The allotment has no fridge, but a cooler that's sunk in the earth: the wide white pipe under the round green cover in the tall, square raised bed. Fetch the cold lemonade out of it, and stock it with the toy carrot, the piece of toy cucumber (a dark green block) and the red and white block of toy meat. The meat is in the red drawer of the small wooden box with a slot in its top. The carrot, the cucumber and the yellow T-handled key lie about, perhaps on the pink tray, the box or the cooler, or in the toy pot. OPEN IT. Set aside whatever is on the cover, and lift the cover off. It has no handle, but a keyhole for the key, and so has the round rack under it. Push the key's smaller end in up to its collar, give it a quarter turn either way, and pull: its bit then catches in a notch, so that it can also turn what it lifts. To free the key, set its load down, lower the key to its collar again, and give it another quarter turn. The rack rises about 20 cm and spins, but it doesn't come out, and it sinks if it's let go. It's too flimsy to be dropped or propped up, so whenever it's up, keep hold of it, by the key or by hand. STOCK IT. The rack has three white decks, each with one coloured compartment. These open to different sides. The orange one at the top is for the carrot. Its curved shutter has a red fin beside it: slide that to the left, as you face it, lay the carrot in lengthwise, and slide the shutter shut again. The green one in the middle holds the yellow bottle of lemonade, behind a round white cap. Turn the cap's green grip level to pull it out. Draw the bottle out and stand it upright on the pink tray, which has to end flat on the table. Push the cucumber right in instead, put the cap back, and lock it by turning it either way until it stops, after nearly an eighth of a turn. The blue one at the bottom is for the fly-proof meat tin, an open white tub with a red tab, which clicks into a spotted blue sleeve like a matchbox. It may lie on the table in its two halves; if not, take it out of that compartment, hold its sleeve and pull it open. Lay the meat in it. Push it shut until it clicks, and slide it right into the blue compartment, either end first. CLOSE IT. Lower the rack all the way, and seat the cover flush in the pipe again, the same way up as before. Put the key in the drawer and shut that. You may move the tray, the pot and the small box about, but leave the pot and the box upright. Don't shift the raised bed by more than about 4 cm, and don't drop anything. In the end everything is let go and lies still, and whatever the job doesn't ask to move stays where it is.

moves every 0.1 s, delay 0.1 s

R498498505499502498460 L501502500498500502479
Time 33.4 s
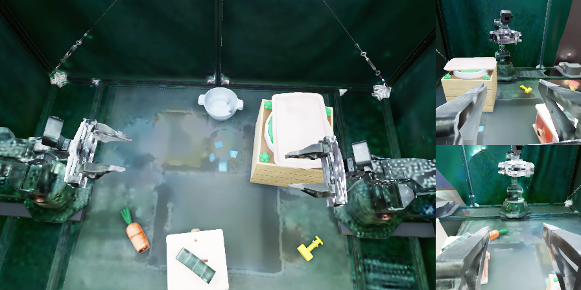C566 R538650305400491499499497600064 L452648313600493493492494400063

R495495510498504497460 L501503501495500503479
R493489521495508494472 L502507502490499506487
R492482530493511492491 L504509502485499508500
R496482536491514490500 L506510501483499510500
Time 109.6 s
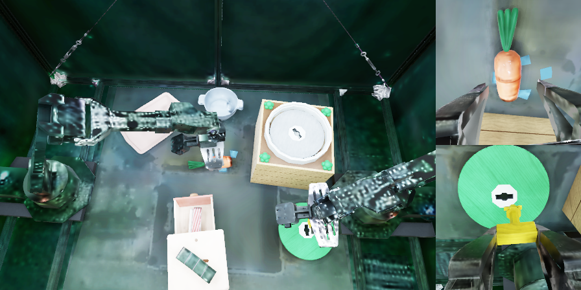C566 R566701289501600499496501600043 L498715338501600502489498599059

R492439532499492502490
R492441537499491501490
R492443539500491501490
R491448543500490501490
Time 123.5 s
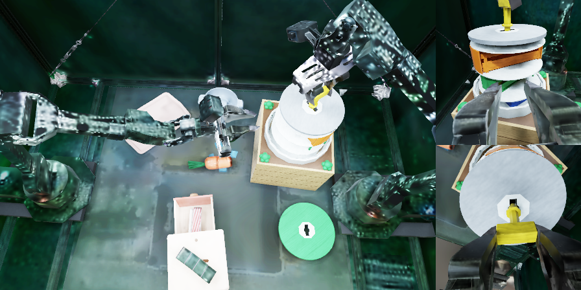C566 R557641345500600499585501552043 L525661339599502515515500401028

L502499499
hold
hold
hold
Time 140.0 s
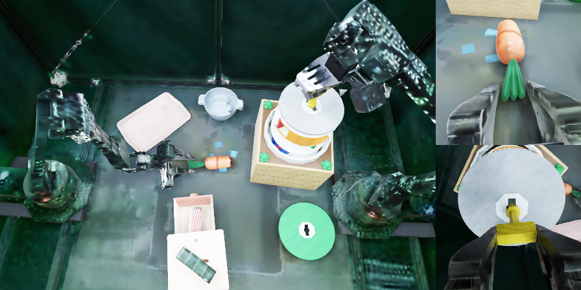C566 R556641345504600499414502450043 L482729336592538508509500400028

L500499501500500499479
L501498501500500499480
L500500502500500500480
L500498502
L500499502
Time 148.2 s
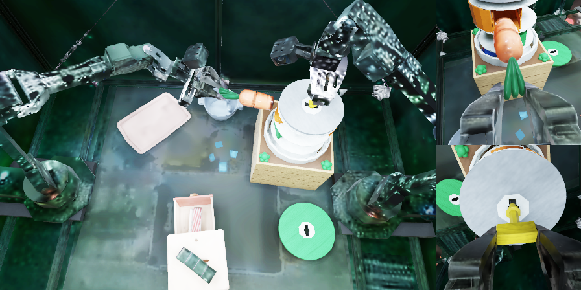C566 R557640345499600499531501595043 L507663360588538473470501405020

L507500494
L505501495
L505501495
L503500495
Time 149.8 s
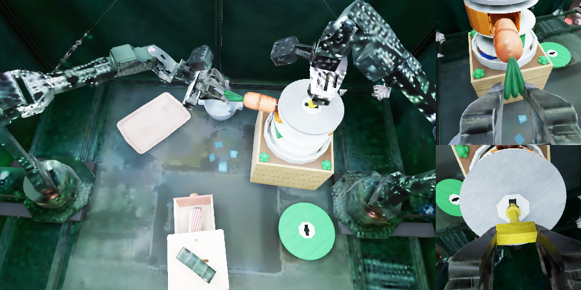C566 R557640345499600499531501595043 L509663359588539471469501405020

L501500499
L502501499500501500490
L505501498
L508500497
L510500497
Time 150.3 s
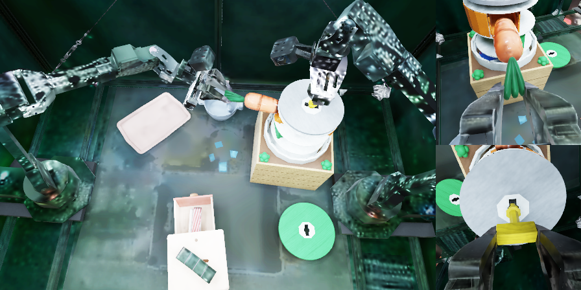C566 R557640345499600499531502595043 L510663358587539471468501405020

L511499497
L512499498
L511500498
L513499498
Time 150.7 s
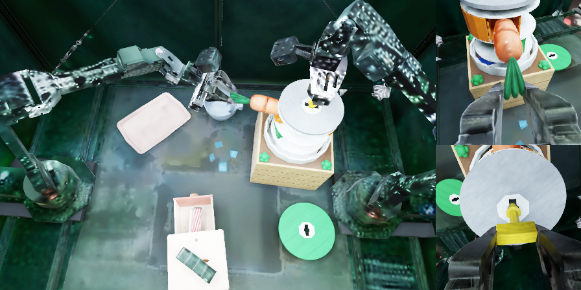C566 R557640345499600499531502595043 L514663357587539470467501405020

L514500497
L515499497
L516500497
L516499497
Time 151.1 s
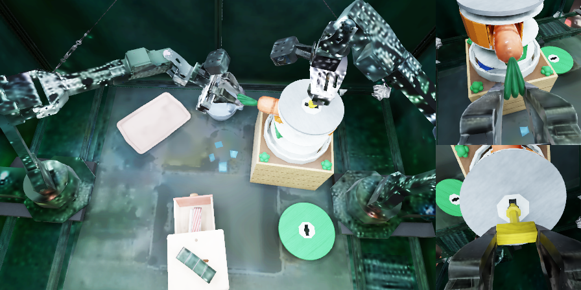C566 R557640345499600499531502595043 L519664356587539470467501405020

L516499497
L516498496
L516498497
L516499497
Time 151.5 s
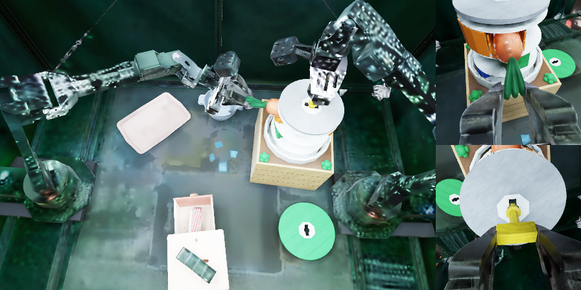C566 R557640345499600499531502595043 L524664354587539470467500406020

L516498497
L516498497
L516497496
L516497497
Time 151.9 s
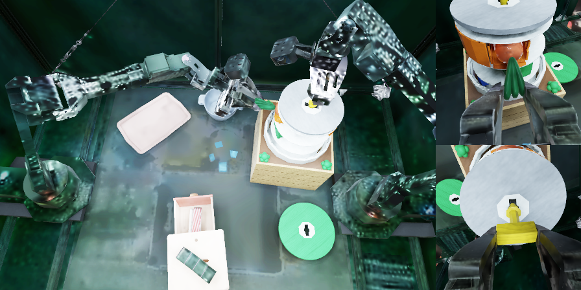C566 R557640345499600499531502595043 L530664353587539470467500406020

L516497496
L516496497
L516497497
L516497497
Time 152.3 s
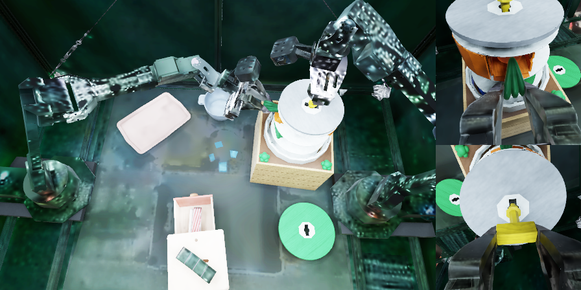C566 R557640345499600499531502595043 L535664351587539470467500406020

L515497498
L510496499
L509495499
L508496499
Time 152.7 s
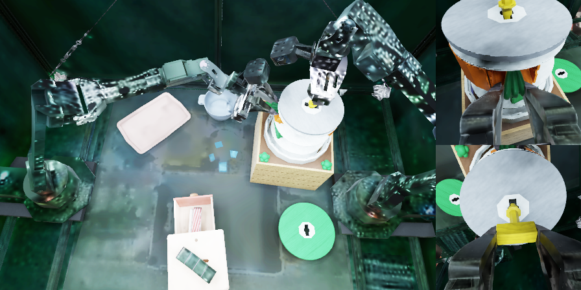C566 R557640345499600499531502595043 L540664350587539470467500406020

L508495499
L508495499
L508496498
L506496499
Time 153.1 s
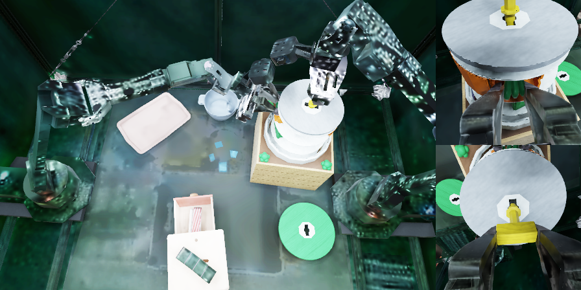C566 R557640345499600498531502595043 L543664349587539470467500406020

L504497499
L503495500
L502495500
L501495499
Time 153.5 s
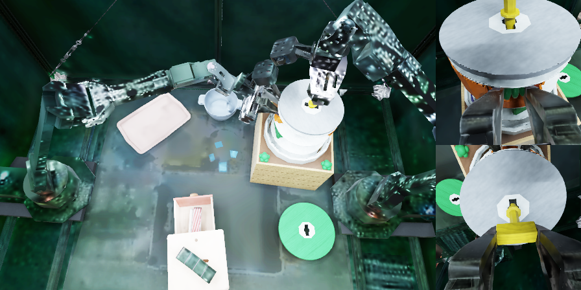C566 R557640345499600498531502595043 L544664349587539470467500406020

L500496500
L500495501
L500496500
L500495501
L500495500
L500496500
L500496499
L499497499
L499497500
L499497500
L500496500
L499498499
L499498501
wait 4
L500499500500500500514
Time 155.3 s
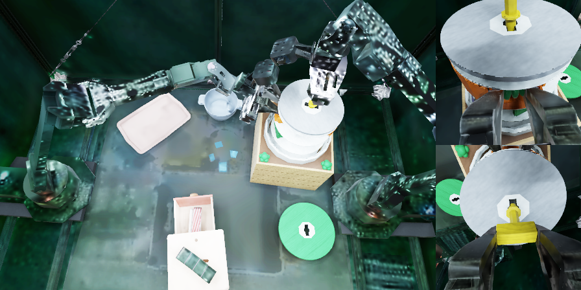C566 R557640345499600498531502595042 L544664349587539470468501405020

L499501501500500501512
L500501499500501501510
hold
hold
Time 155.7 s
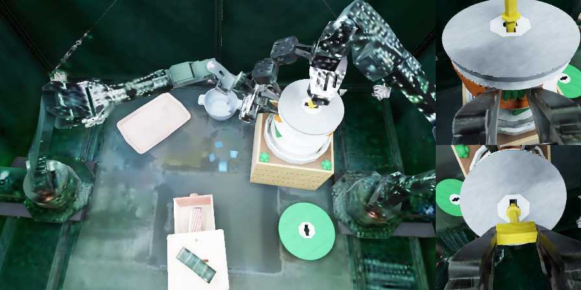C566 R557640345499600498531502595043 L544663349587539470467501405028

hold
L496502500
L491501501
L484502503
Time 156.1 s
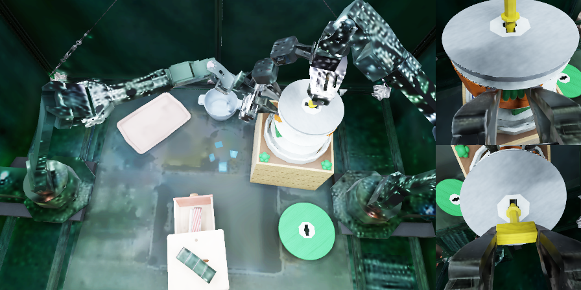C566 R557640345499600498531502595043 L544663349587539470467500406029

L482501505
L482502508
L484504509
L486504507
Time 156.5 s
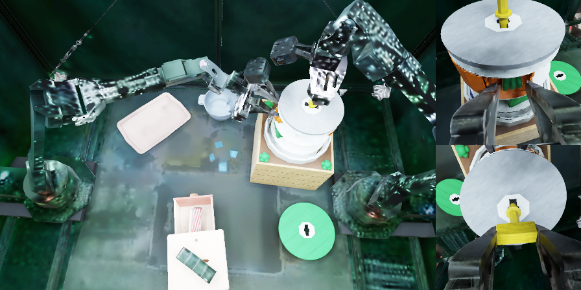C566 R557640345499600498531502595042 L539662349587538469466501406031

L490504506
L490505506
L489505506
L488504507
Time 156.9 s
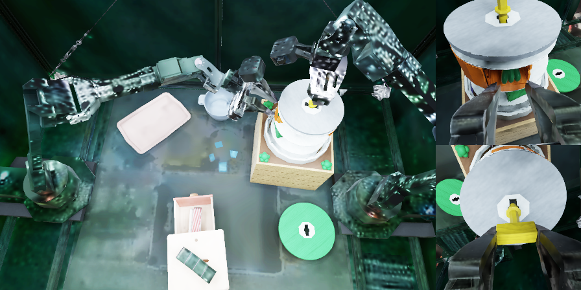C566 R557640345499600498531502595042 L537662350587538469466501406031

L489505507
L492506507
L494505504
L495506504
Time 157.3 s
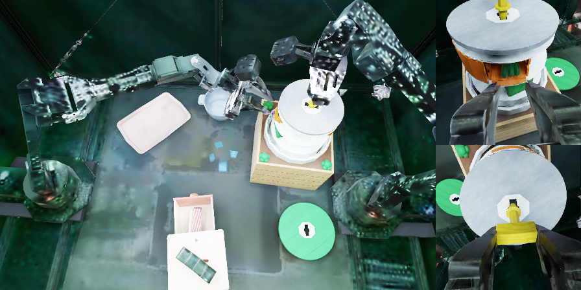C566 R557640345499600498531502595042 L535662350587538469467501406031

L496506503
L496506504
L496507505
L497504504
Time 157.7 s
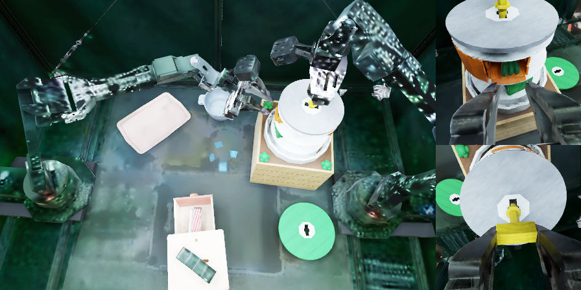C566 R557640345499600498531502595043 L534662351587539469467500406031

L498503502
L499502501
hold
hold
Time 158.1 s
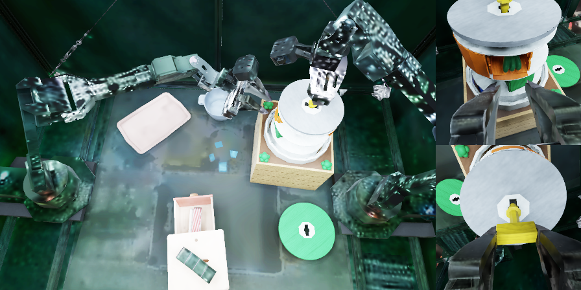C566 R557640345499600498531502595043 L534663351587539470467500406031

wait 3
L498497502500500498500
L495494503499501497500
L493491505499502496500
L492489505498502496500
